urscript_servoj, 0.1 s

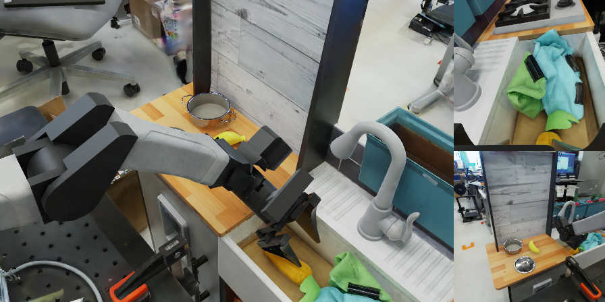R joints -3 184 143 -16 56 67, 594 -147 -28, 26 -84 -47, -96 -18 -22, 54. Camera 238 -378 626, 43 56 -71, 79 -61 0
servoj([-0.0473, 3.2198, 2.4936, -0.2762, 0.9739, 1.1684])
rq_move(69)

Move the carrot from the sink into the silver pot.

servoj([-0.0526, 3.2615, 2.5214, -0.3000, 0.9832, 1.1659])
rq_move(65)
